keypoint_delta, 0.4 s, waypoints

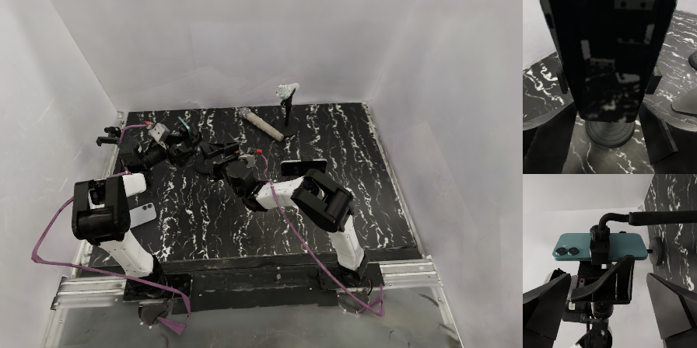R -179 736 546, -50 5 87, -1 100 -6, 90. L -261 761 601, 74 5 67, 67 -1 -74, 71. Camera 928, 0 85 53, 100 0 0

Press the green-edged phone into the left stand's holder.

R504496499514489505503497507 L500500500473501530528500470
